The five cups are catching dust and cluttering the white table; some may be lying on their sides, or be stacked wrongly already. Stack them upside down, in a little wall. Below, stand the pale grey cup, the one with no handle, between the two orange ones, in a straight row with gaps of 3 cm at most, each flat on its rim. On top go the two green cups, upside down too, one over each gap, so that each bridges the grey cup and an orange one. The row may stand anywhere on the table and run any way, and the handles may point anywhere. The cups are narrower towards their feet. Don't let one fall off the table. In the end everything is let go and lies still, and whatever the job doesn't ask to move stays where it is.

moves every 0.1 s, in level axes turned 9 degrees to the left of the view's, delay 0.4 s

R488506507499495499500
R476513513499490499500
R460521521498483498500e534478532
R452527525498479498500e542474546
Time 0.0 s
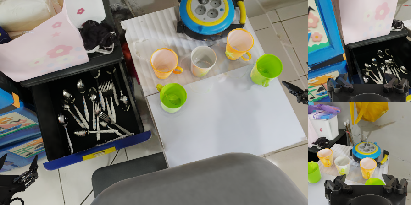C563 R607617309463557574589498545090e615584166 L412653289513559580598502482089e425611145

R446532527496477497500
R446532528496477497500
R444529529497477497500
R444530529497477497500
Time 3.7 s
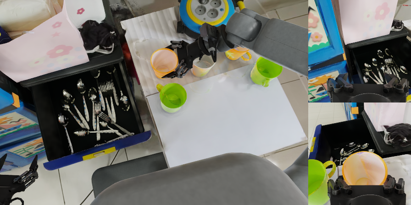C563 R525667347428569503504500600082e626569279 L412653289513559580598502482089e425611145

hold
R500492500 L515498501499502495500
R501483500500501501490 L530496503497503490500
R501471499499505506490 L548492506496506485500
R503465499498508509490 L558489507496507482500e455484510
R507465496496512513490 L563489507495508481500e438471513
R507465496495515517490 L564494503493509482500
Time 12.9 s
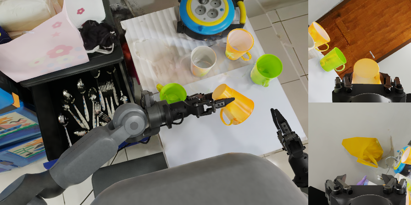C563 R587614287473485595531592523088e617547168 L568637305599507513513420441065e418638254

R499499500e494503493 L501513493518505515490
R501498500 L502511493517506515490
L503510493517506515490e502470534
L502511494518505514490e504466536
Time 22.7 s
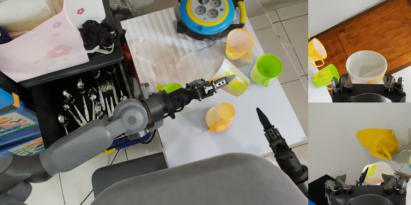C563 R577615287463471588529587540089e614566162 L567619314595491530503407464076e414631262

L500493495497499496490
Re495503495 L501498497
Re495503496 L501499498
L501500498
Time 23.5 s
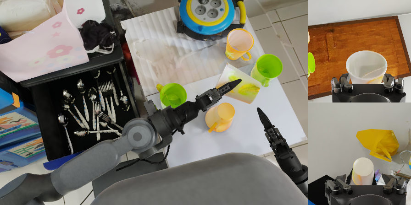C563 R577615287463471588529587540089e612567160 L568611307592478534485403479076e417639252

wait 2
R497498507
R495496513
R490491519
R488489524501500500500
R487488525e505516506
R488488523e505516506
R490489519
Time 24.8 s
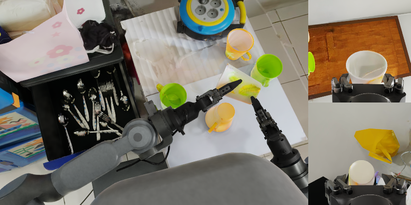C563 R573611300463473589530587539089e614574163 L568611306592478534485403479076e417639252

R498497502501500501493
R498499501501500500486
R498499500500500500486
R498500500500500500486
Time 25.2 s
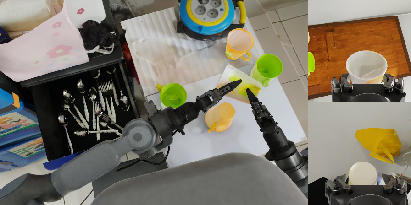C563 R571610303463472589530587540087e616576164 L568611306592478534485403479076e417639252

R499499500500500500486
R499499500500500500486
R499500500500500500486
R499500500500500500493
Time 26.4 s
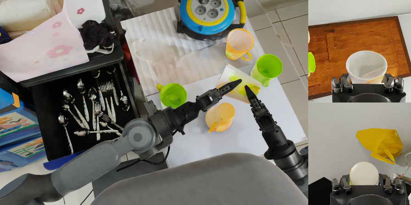C563 R571609304463471588530586541068e616576165 L568611307591479534485403479076e417639252

L500500502500500500512
L500501502
L500501502
L499501502
hold
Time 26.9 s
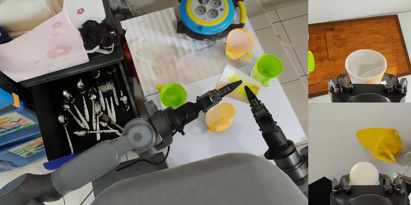C563 R571609304463471588529587541068e616576165 L569610306592478533485403479089e417639252

L493502498
L487504496
L479505492
L474505489
L470506489
L470506489e475495475
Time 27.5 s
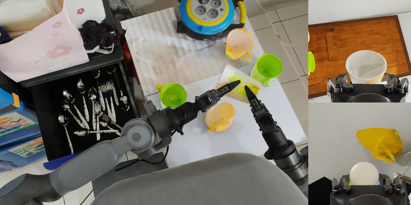C563 R571609304463471588529587541068e616576165 L566611306592479533485403479089e414638251

R498503504499498495490 L466505494502499503500e472491476
R496507508498496490490 L463504499503499507500
R493510513497493485490 L462500506505498510500
R491513516496492481490 L464498509507498511500
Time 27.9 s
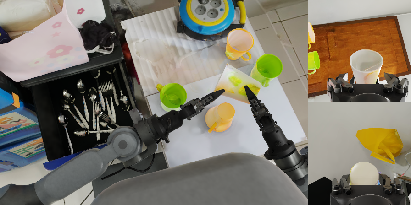C563 R571609304463471588529586541068e617576166 L555614302592479533485403479089e404635245

R490513517496490479490 L474497508506499508500
R490513517496490479490 L482498506504500506500
R491516516496490478490 L492498502502500503500
R492517513496490478490 L497498501e500501496
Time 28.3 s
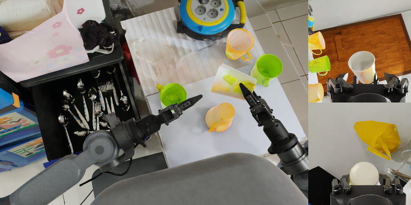C563 R569614308452483586543581540068e621572170 L540616303593488534498404473089e393628239

R494519510496490479490 Le502504496
R495521509496490479490
R495523508496490479490
R495522508496490479490
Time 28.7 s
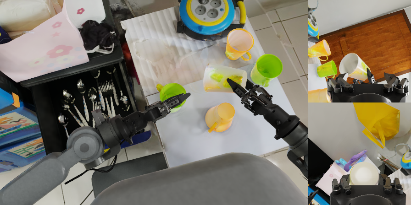C563 R565621314439506579561567542068e627567178 L535615305594492534503405469089e387624239

R495522508496490479490
R495521508497490479490
R494521508497490479490
R493521507496490479490
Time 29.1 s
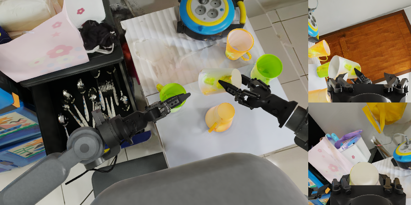C563 R564630317435530569573550547068e632564185 L535615305594492534503405469089e388624238

R492520507496489479490
R491519507497489479490
R491520508497490479490
R490520507496489480490
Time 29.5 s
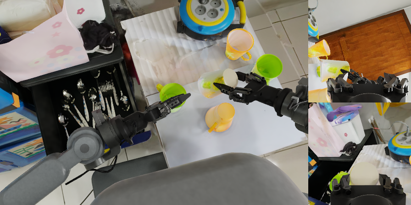C563 R564641320440554559579529554068e636563195 L536615305594492534503405469089e388624238

R490521507497490483490
R491522507498492486490
R494524503498495491490
R495522501499497495490
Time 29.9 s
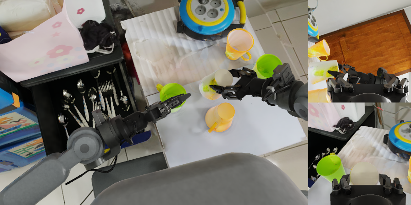C563 R563650323452574547577509563068e641564209 L536615305594492534503405469089e388624238

R498517499
R498510498
R500505499
R500503499e500495503
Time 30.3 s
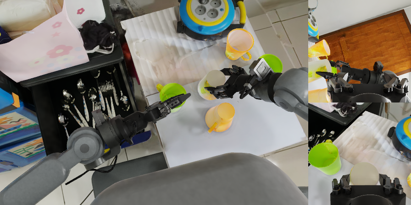C563 R562658325460581543573499569068e642565221 L536615305594492534503405469089e388624238

Re500496503
hold
hold
hold
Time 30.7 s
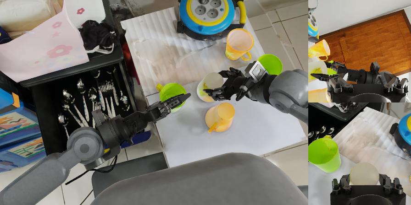C563 R561661325461581543572499569068e643565223 L536615305594492534503405469089e388624238

hold
hold
R500503501499500500490
R500506501
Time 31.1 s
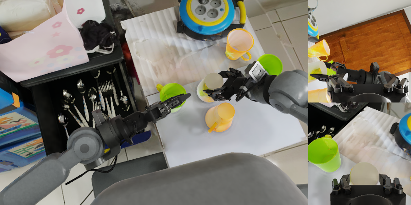C563 R561661324461582542572499569068e643564224 L536615305594492534503405469089e388624238

R500506501498500501490
R499506500
R499503500499500500515
R499502499500500500515
R499501499500500500513
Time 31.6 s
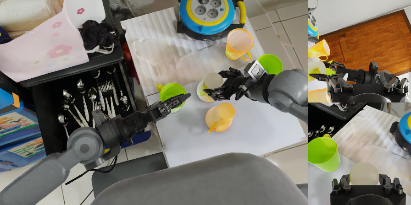C563 R561662325460582541572500569068e643565225 L536615305594492534503405469089e388624238

hold
R499500498
R499500498
hold
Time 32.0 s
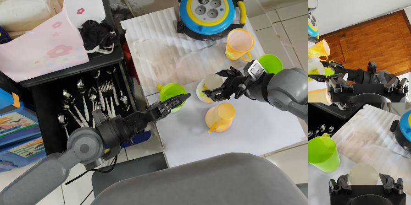C563 R561663325460582541573501569081e643565226 L536615305594492534503405469089e388624238

hold
R503492496
R505484494
R510471495
R513464495
R522463505503503501500e496487472
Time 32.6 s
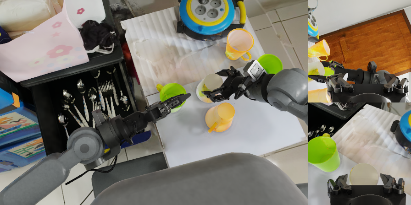C563 R561663324460583540572502569082e643565224 L536615305594492534503405469089e388624238

R529465514504505502500e496486476
R541474524505507502507
R548479533506509502507
R551495538507511503505
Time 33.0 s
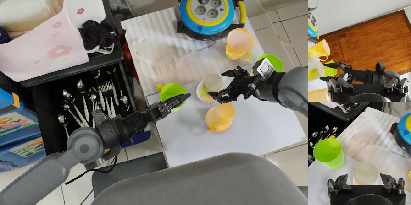C563 R565651322459582541572502569082e642563216 L536615305594492534503405469089e388624238

R549507539507511504500
R546524532505510503500e502496513
R540531530505509503500e503498520
R528529518502506502500
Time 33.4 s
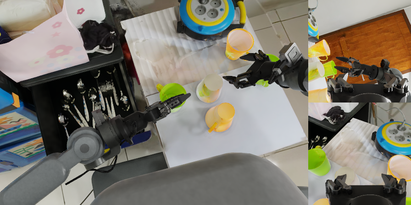C563 R580643333460576551579500561088e641560212 L536615305594492534503405469089e388624238

R519522511501504502500
R509508507
R505504502
hold
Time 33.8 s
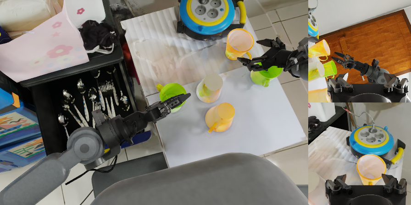C563 R596652345464571561586499551088e642560216 L536615305594492534503405469089e388624238

hold
hold
R497504506
R495509510
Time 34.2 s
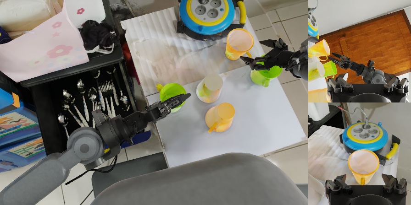C563 R598654346464570562587500550088e642560219 L536615305594492534503405469089e388624238

R491516514
R490520516
R488521516
R488521516
R490518514
R491515511
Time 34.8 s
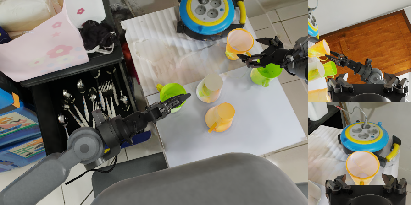C563 R596659352464569563587500549088e642563225 L536615305594492534503405469089e388624238

R495510508
R496507505
R499503502500500499493
R500501500500500499493
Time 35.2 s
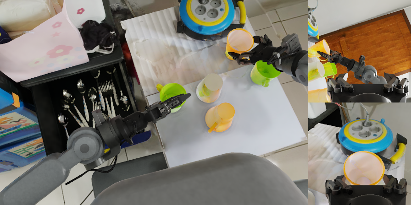C563 R592666357464569563587500550088e642566233 L536615305594492534503405469089e388624238

R500501500500500500486
R499500500500500500486
R500500499500500500486
R500500499500500500493
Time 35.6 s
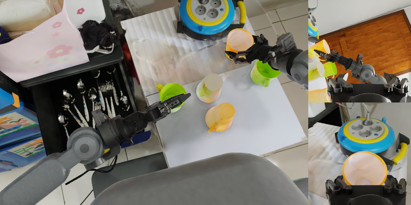C563 R591667359465569563587500550083e642567235 L536615305594492534503405469089e388624238

R500500499500500500493
R500501500500500500493
R500501500
hold
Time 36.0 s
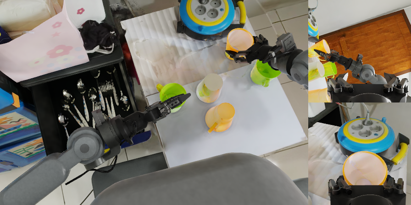C563 R591667359464569563587500550080e642567235 L536615305594492534503405469089e388624238

hold
R500493499 L496499504499496498500
R499485499499500501490 L492499507498491496500
R495473497500501506490 L487499508498486493500
R492463498501503510490 L484499509497484491500
R488462493501504515490 L485500509497484491500
R483462490501505519490 L486499509497485491500
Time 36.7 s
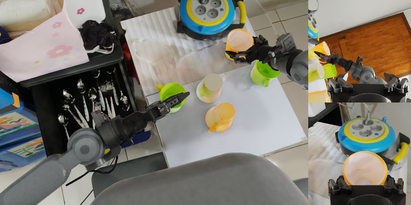C563 R591667357464571561587501550080e642566234 L534615307591490540502404471089e388626235

R483464487500506521490 L490499505498489493500e511513480
R482466485500505522490 L493500503499493496500e509510485
R482466485500505522490 L496499503499496498500
R482467485500506522490 L499499501
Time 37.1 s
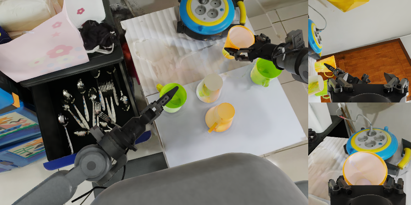C563 R585653354453562563587519545080e643564227 L528614311577481561497404474089e390629227

R481465485500506522490
R481466484500505522490
R480467485500505523490
R480469484500505523490
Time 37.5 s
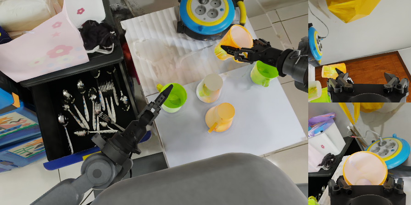C563 R576639348441545567579547539080e642561219 L526614312572479566495403475089e393632222

R476473481500505522490
R474476480499505522490
R470481478499505523490
R470483477499505523490
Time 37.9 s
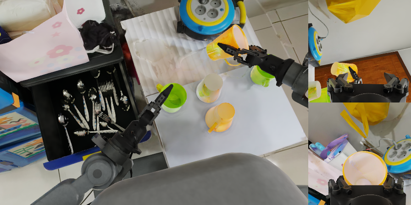C563 R568626342434524571562571533080e641559213 L526614312572479566495403475089e393632222

R467486475499504523490
R465486475499504523490
R466488476498503521490
R468489478498502520490
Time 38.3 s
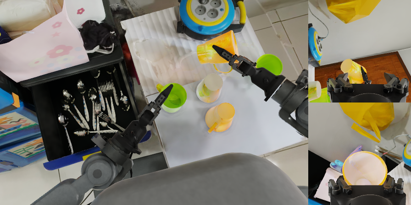C563 R558617335436504577539588528080e641559212 L526614312572479566495403475089e393632222

R476491485499501514490
R481495489499500509490
R491496495500500505490
R495499497
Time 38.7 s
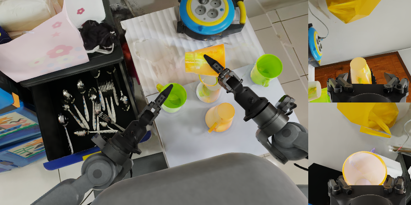C563 R547611326444486581513596526080e642561218 L526614312572479566495403475089e393632222

R498499500
hold
hold
hold
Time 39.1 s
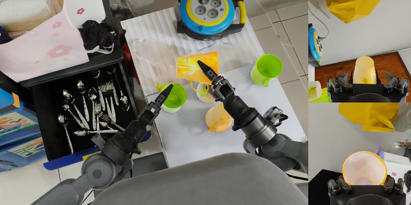C563 R543611323445482582505597525080e643563224 L526614312572479566495403475089e393633222

hold
L505499504
L510498509
L516496515
L520496517
L520495517
L519496517
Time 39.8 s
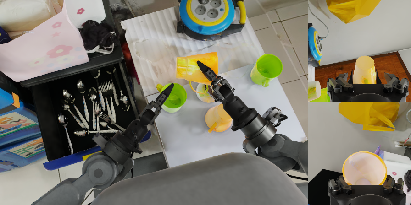C563 R543611323445482582505597525080e643563224 L528614314572479566495403475089e395634224

L516497515e519510511
L513497512e517509508
L507498510
L504499507
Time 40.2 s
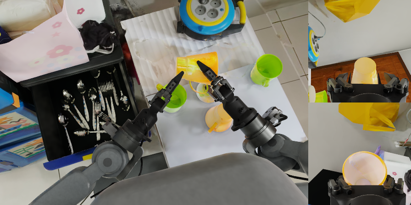C563 R543610323445482582505597525080e643563224 L536611320572479566495403475089e402639230

L502500504501500500493
L500500502501500500493
L500500502500500500486
L500500501500500500486
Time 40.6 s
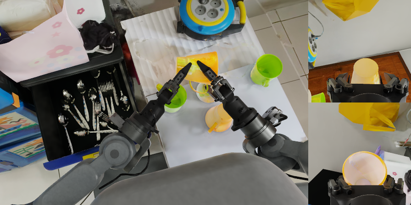C563 R543610323445482582505597525080e643563224 L540611323572479566495403475089e408641233

L500499501500500500486
L500500501500500500486
L500500501500500500486
L500500500500500500486
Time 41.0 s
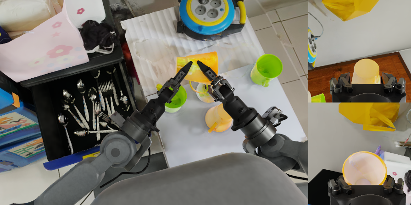C563 R543610323445482581505597525080e643563224 L540611324572479566495403475075e408641234

L500500500500500500486
L500500500500500500493
L500500500500500500493
L500500500500500500493
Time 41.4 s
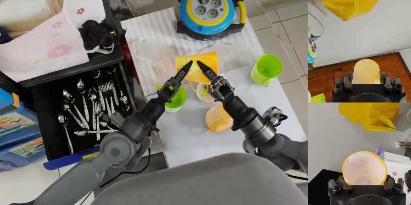C563 R543610323445482582505597525080e643563224 L540611324572479566495403475063e408641234

hold
hold
hold
R500500500500500500514
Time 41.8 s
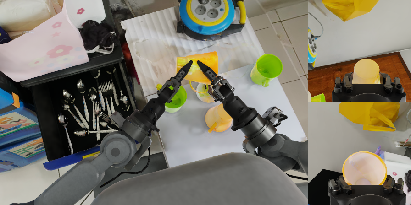C563 R543610323445482582505597525080e643563224 L540611324572479566495403475063e408641234

R500500500500500500510
R500500500500500500509
hold
hold
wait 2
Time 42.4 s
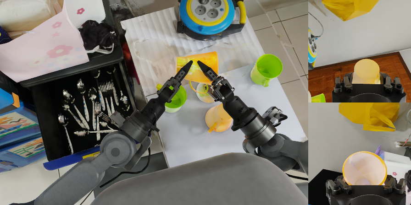C563 R543610323445482582505597525088e643563224 L540611324572479566495403475063e408641234

R505502493
R510503485
R518508477
R522510472
R525513471498502498500
R526514471498502497500
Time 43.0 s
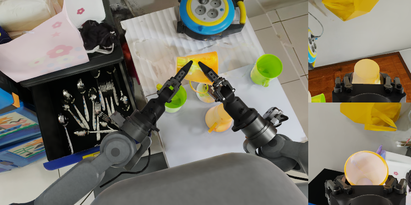C563 R544610321444481581505596526088e642562222 L540611324572479566495403475063e408641234

R529517480497501492500 L501502507503502504490
R531520488496501487500 L503505513506505508490
R535520499496502481500 L504510523510506513490
R536522505495503477500 L505512529512507516490
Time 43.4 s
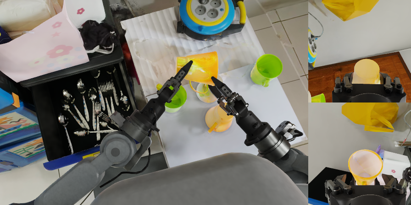C563 R551612310444481581506596526088e641556212 L540611324572479566495403475063e408641235

R538521508495503475500 L505513532513508518490
R537521508495502475500 L506514531513508518490
R536521508495501475500 L506515532513508518490e504483535
R535521508495501476500 L507515531512509518490e508483535
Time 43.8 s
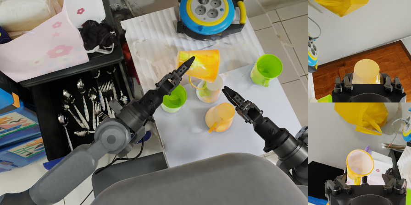C563 R562621308443500582529594520088e636547202 L543614331581484556507407463063e406636244

R535520507495501476500 L506513533512508517490
R535521507495501476500 L505512534513508517490
R535521507494501476500 L508517527513509518490
R533521507494501476500e496493499 L508519524513509518490
